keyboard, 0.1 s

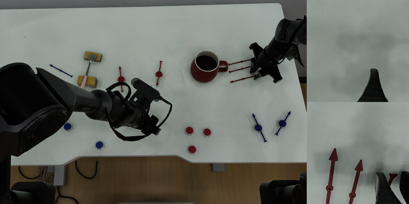R 341 841 416, -8 99 -7, 43 -2 -90, 20. L -28 777 238, 28 94 20, 79 -10 -60, 51. Camera 855, -1 94 35, 100 1 0

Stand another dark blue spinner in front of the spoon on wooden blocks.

R> d2 r11 s3 i1 q1 L> a8 r1 w1 k1 q3 j1
